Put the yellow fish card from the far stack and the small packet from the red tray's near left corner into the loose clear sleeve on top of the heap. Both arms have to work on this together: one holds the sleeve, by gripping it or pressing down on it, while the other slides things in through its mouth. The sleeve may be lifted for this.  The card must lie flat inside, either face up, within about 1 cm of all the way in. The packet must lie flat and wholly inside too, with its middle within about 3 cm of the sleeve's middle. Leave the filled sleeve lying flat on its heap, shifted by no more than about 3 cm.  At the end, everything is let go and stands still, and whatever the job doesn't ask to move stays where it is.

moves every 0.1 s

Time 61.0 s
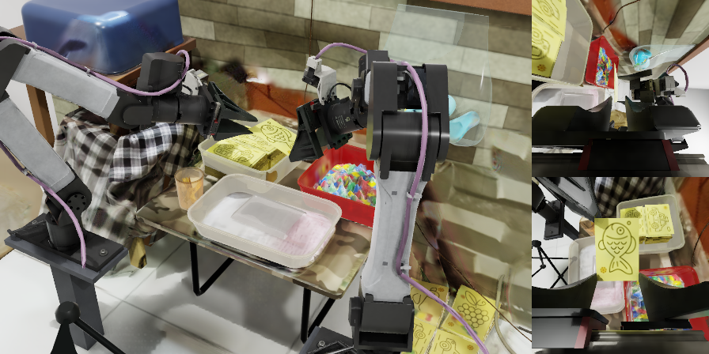C534 R517644495425550542555513582082 L492635503588526540530405495026

R518501481499498498490 L481503489500499504500
R521496474499496492490 L485514488501497510500
R520489469500494486490 L488525488502494516500
R520482470502492480490 L492533489503492520500
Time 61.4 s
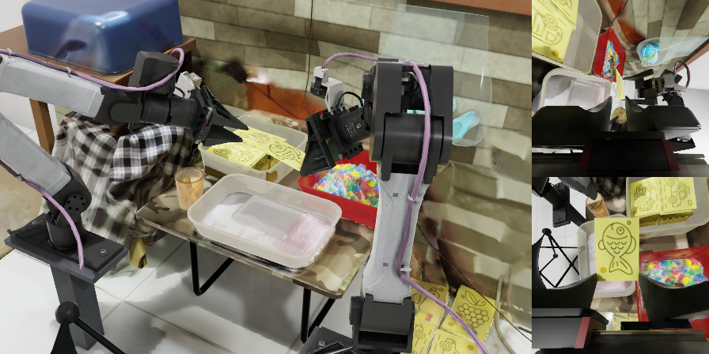C534 R522646483427560532553521582082 L488639497585536539541409495026

R523479474505491476490 L493529494506489521500
R525486473504491474490 L494523498508487520500
R525493471502491472490 L495518501509486520500
R524505469500491472490 L498519502509486520500
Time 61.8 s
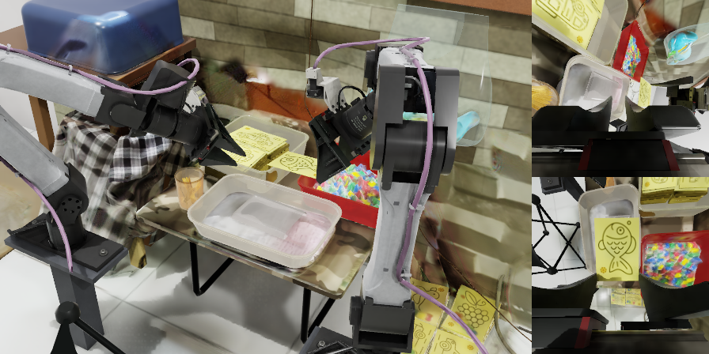C534 R528642473440576524550512586082 L487648490571554545563422493026

R522512468499491472490 L500522502508485521500
R516512476499493480490 L500514506506487513500
R516517472496494481490 L502511506506487511500
R515519471495495482490 L502511504505487511500
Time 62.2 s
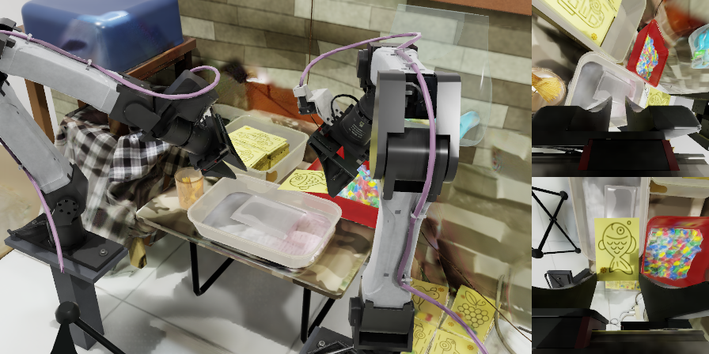C534 R532645466455587520546503589082 L487654488557563552577436494026

R513519469494495483490 L504513501505489512500
R511513477496496487490 L502508504504490507500
R510510481497497489490 L502507505504491505500
R508509483497497491490 L502509503504492504500
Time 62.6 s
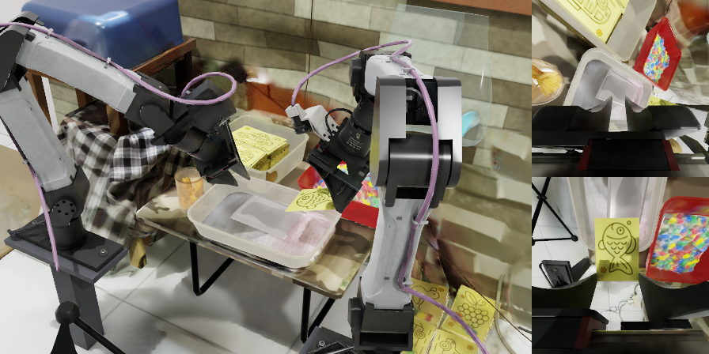C534 R535649461466593515543501590082 L488657487548567557583444496026

R506509482497497492490 L502513502503493505500
R506508484497497493490 L500512502503493505500
R505507485497498494490 L500509503503494504500
R504506488498498495490 L501508503502495502500
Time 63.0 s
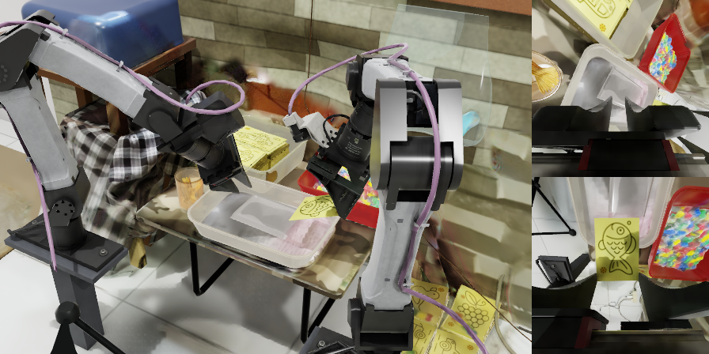C534 R536650458470595513542500591082 L489661486543568559585448498026

R503505489498498496490 L500509504502495501500
R502504490498499497490 L500510504502496501500
R502504490 L500510503502496501500
R502504490 L497510503502496502500
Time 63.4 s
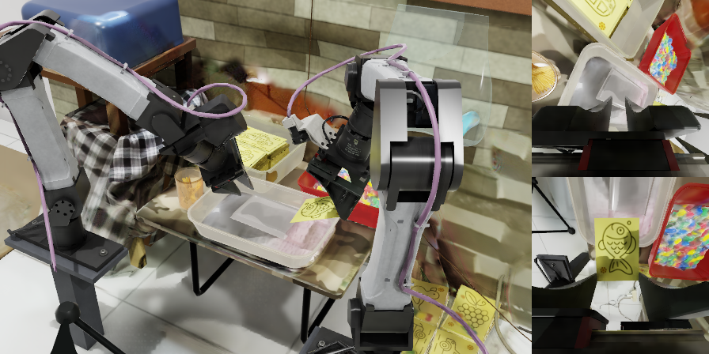C534 R536650458472595513542500591082 L490662486543568559585447499026

R502504490 L496509503502496502500
R501502493 L496508504502497502500
R501501496 L496508504502497502500
L496508504502497502500
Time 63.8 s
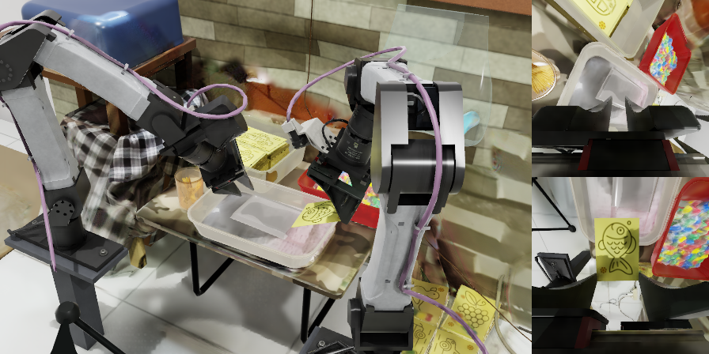C534 R536651456473596512541500591082 L490662486543568560585447499026

L496508504502497502500
L496507504502497502500
L496506502
L497505501
